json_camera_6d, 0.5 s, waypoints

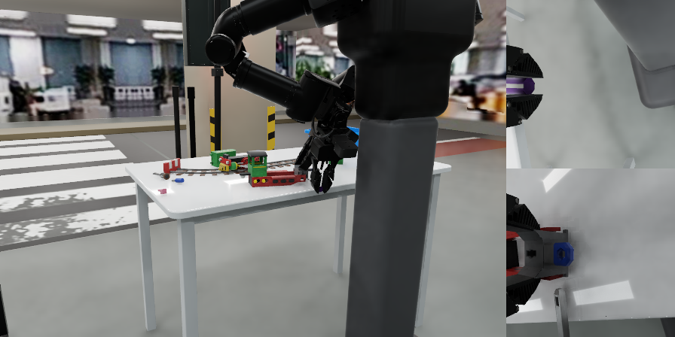R 167 -6 1280, -50 86 3, 19 14 -97, 48. L 206 60 1133, -6 88 47, -97 6 -23, 18. Camera 344, 0 -97 -23
{"right": {"position": [0.167, -0.006, 1.280], "rotation": [0.844, 0.482, 0.235, 0.189, 0.142, -0.972], "gripper": 0.048}, "left": {"position": [0.206, 0.060, 1.133], "rotation": [0.225, 0.467, -0.855, -0.973, 0.056, -0.225], "gripper": 0.018}}

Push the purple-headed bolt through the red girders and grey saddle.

{"right": {"position": [0.168, 0.000, 1.277], "rotation": [0.838, 0.475, 0.268, 0.189, 0.207, -0.960], "gripper": 0.003}, "left": {"position": [0.206, 0.060, 1.133], "rotation": [0.226, 0.466, -0.856, -0.973, 0.057, -0.226], "gripper": 0.000}}
